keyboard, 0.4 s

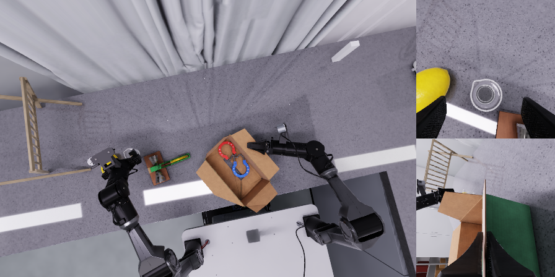R 166 752 33, -96 26 10, 28 92 26, 3. L -325 747 -15, -25 86 45, 87 0 49, 80. Camera 867, 0 100 8, 100 0 0

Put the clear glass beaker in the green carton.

R> x3 L> d4 f1 s7 k1 x1
